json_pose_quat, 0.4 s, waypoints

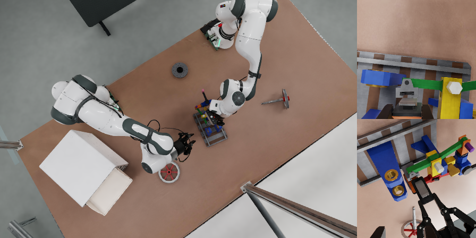R 500 -141 281, -1 79 -62, -87 29 39, 39. L 470 44 185, -2 -25 -97, -100 8 0, 30. Camera 547 -258 1466, -16 9 -98, 56 83 -1
{"right": {"position": [0.500, -0.141, 0.281], "rotation": [0.215, -0.457, 0.774, 0.381], "gripper": 0.039}, "left": {"position": [0.470, 0.044, 0.185], "rotation": [0.093, 0.673, -0.729, 0.084], "gripper": 0.030}}

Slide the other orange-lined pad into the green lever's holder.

{"right": {"rotation": [0.218, -0.457, 0.774, 0.380]}, "left": {"position": [0.475, 0.037, 0.177], "rotation": [0.096, 0.674, -0.727, 0.088], "gripper": 0.000}}
